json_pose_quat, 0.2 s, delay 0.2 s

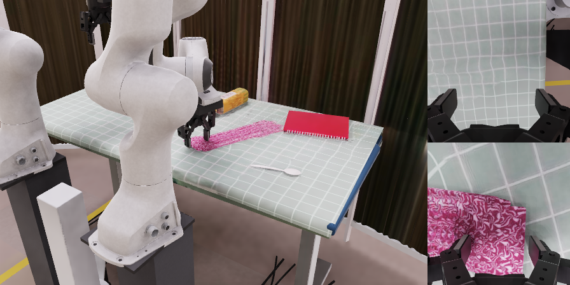R 360 -113 20, 3 -1 -100, -96 27 -3, 63. L 330 250 297, 0 2 -100, -100 2 0, 85. Camera -516 -801 623, 71 51 -48, 58 -81 0
{"right": {"position": [0.360, -0.113, 0.020], "rotation": [0.010, -0.603, 0.797, -0.011], "gripper": 0.063}, "left": {"position": [0.330, 0.250, 0.297], "rotation": [0.006, -0.700, 0.714, 0.006], "gripper": 0.085}}

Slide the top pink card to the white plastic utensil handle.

{"right": {"position": [0.360, -0.112, 0.019], "gripper": 0.061}}
